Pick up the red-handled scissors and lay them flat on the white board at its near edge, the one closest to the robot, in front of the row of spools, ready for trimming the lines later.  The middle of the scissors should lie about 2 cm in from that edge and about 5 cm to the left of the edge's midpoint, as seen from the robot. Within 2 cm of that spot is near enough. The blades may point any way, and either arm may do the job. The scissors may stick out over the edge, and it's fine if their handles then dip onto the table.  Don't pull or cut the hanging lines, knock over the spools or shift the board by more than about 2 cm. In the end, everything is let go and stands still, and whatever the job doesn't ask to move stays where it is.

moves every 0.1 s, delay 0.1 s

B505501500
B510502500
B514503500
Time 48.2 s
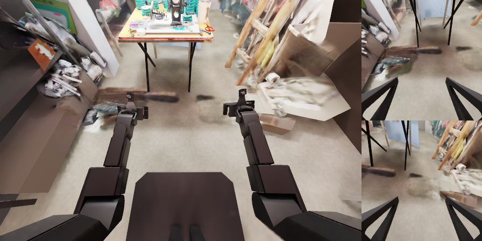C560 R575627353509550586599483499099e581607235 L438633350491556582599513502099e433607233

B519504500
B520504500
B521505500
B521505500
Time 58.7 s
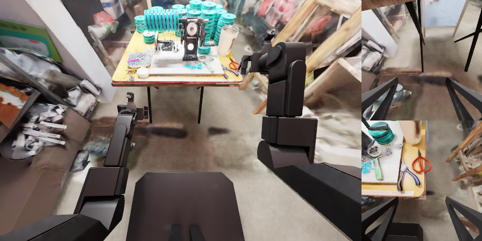C560 R577585368497578563600502503099e589591271 L438633350491556582599513502099e434607233

R503511534492504499500
R499510531494503500500
R495511525494502501500
R493511519495501501500e497485518
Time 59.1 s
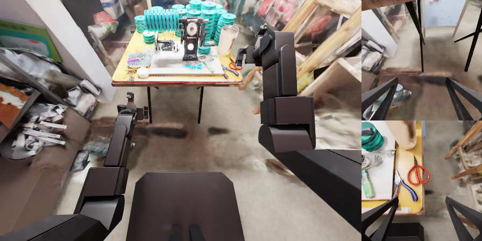C560 R579587380500583556600501498099e589583282 L438633350491556582599513502099e434607233

R495508515496501500500e500486514
R497506512497500500500
R500505511498501500500
R499504509
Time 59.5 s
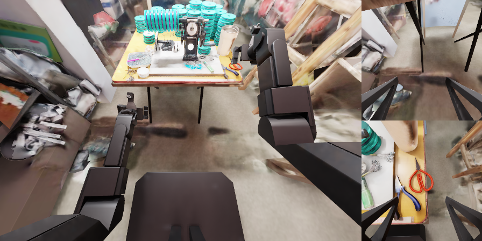C560 R577589386501585553600501497099e587578287 L438633350491556582599513502099e434607233

R498504508498501500500
R497504509
R495503510498500500500
R495503508e500490509
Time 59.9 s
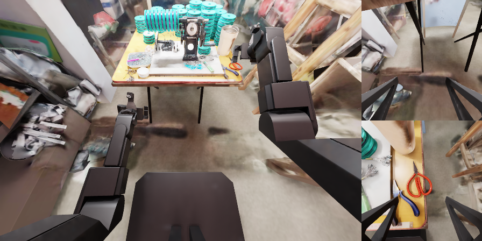C560 R578590389501585552600501495099e587576290 L438633350491556582599513502099e434607233

R495503505e501493506
R498502501
R501502500
R501502500
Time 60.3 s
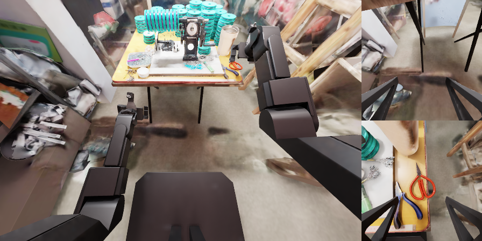C560 R576590390501586551600501496099e587574291 L438633350491556582599513502099e434607233

hold
hold
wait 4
R502506507500500502500
R503512513500500504500
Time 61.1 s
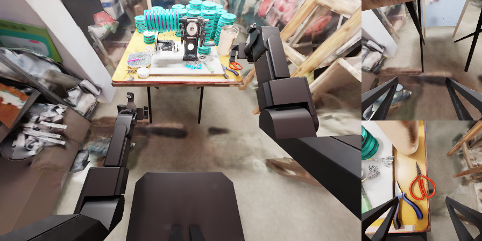C560 R576591391500586551600502496099e587574292 L438633350491556582599513502099e434607233

R503511508498500503500
R502511505
R500511506500500502500
R499507504
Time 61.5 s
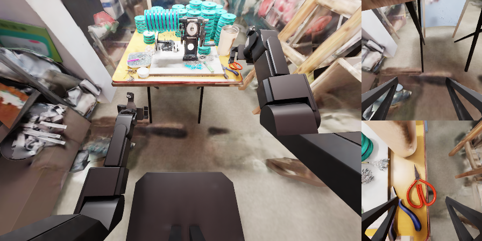C560 R577595394498586551600504496099e587572293 L438633350491556582599513502099e434607233

R497507502
R497507502
R497509502
R497508501
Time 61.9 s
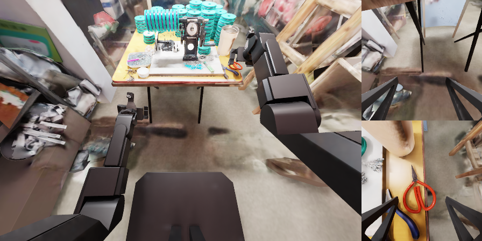C560 R578598395498586551600505496099e587571294 L438633350491556582599513502099e434607233

R496507501
R495507501
R494508501
R494508500
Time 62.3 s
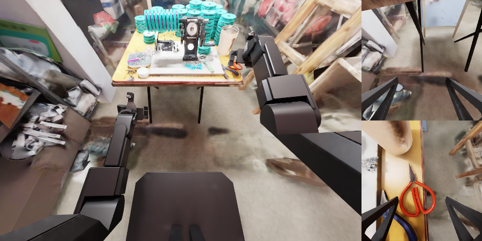C560 R579600396499586551600505495099e587571294 L438633350491556582599513502099e434607233

R493506500
R493505500
R493504499
R493505499
R493505499
R493504499
R493504500
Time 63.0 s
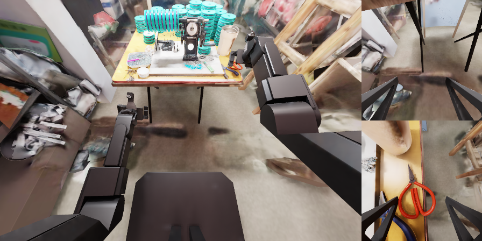C560 R579601396498586551600505495099e587571294 L438633350491556582599513502099e434607233

R493504500
R495504499
R496503499
R496503499
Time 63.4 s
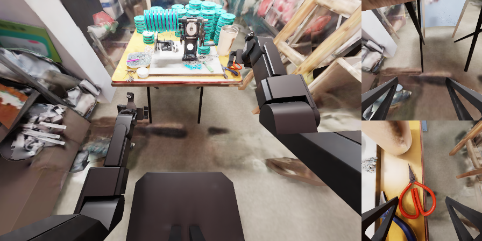C560 R578601396498586551600505495099e586571294 L438633350491556582599513502099e434607233

R497503499
R498503499
R498503499
R498503499
R498503499499499500495
R498503499499499500495
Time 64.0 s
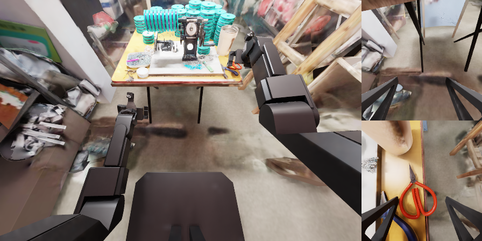C560 R577601396497586551600506496098e586571294 L438633350491556582599513502099e434607233

R500503499499500500493
R501503498499500500493
R502503498499501500493
R504503498499501500493
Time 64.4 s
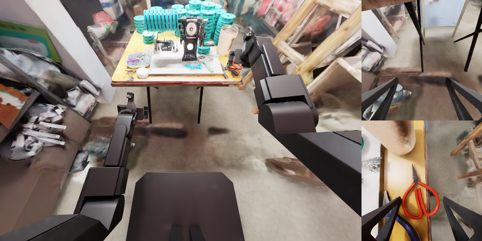C560 R576601396497586551600506497088e586572294 L438633350491556582599513502099e434607233

R504503498499500500493
R505503498499501500493
R507503498499501499493
R507503498499501499493
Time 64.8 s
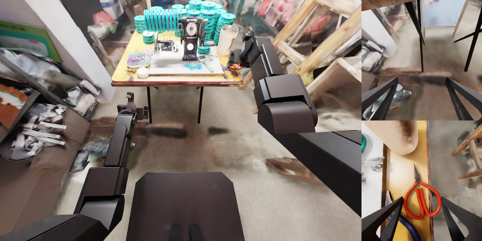C560 R575601396496586551600506497078e585572294 L438633350491556582599513502099e434607233

R508503498499501499493
R508503498499502499495
R508503498499502499495
R508495497499501499506
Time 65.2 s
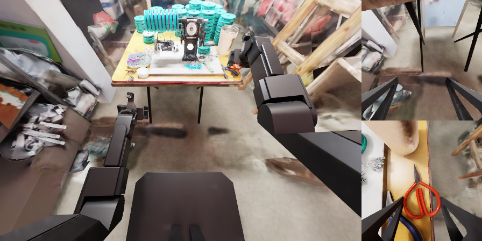C560 R575601396496586551600507497075e585572294 L438633350491556582599513502099e434607233

R507487496
R505476493501501498500
R502467491503501497500
R500463492505500495500
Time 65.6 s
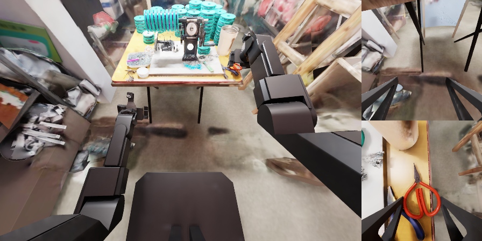C560 R574600393496589546600506496075e585572294 L438633350491556582599513502099e434607233

R500462495506499495500
R502472499505500497500
R506481501504501498500
R507488501503501498500
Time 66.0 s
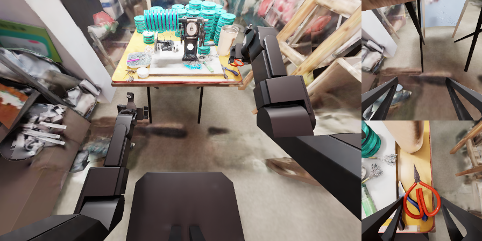C560 R572592390499588548600503497075e585574293 L438633350491556582599513502099e434607233

R507487502504500498500
R507487502504500498500
R507488502503501498500
R508490502502501498500
